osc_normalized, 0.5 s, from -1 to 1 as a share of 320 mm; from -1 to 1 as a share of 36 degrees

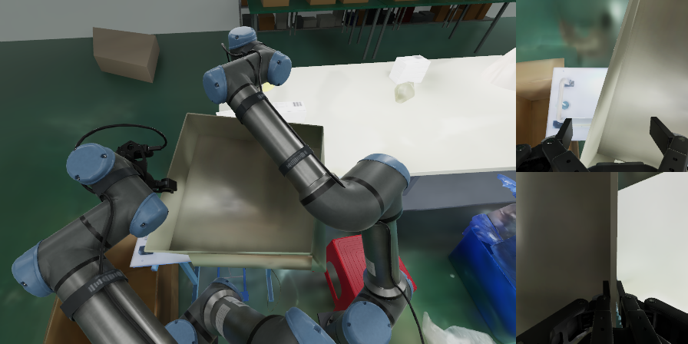R 610 6 420, 8 -5 -100, 95 -29 9, 9. L 369 317 374, 47 0 -88, 2 -100 1, 87. Camera -96 35 940, 67 -4 -74, -8 -100 -2

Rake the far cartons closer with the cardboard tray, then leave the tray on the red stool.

[-0.172, -0.073, 0.308, -0.164, -0.383, -0.260, 1.00, 0.000, 0.000, 0.000, 0.000, 0.000, 0.000, -0.99]
